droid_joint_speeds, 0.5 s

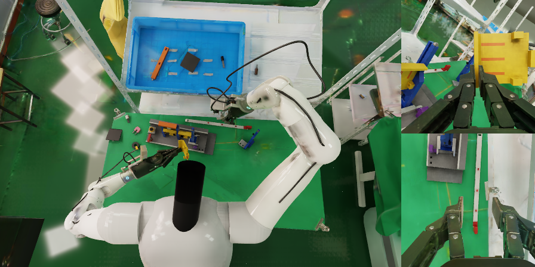R joints 154 -55 -97 73 -64 -89 44, 441 -155 350, 20 25 -95, 98 -9 18, 37. L joints -28 43 34 -57 12 78 17, 315 53 217, 45 -89 6, -74 -33 58, 5. Camera 40 -42 1347, 30 -1 -95, -1 -100 1

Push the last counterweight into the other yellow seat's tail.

[0.09, -0.55, -0.23, -0.36, -0.27, 0.16, -0.85, 0.60, 0.00, 0.00, 0.00, 0.00, 0.00, 0.00, 0.00, 1.00]
